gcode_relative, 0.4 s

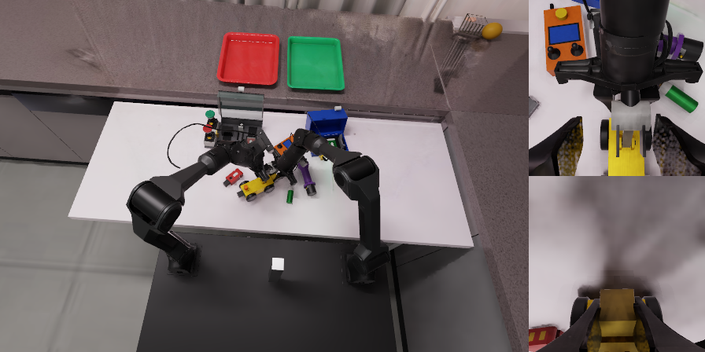R 309 2 32, -24 41 -88, -86 -52 0, 22. L 297 41 162, 33 -48 -81, -85 -53 -4, 51. Camera -179 37 995, 46 0 -89, 5 -100 2

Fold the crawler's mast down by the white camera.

T1 G91 G1 X0.0 Y0.0 Z0.0 A0.0 B0.0 C0.0 S0.0
T2 G91 G1 X-0.2 Y-0.2 Z-1.1 A0.1 B0.0 C-0.1 S51.9
